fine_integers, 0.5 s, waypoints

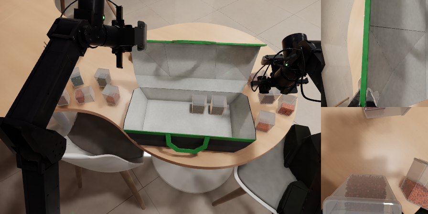R 476 -347 107, 28 0 -96, 1 -100 1, 48. L 563 103 267, 58 -55 -59, -68 6 -73, 5. Camera 0 -1 704, 57 4 -82, 2 -100 -4
47579,-34651,10729,31047,136,4396,4758,56316,10286,26673,-15609,21614,-13224,494

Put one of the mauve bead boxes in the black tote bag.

40089,-28353,18283,30776,-1790,4996,3534,56326,10271,26696,-15603,21606,-13236,0
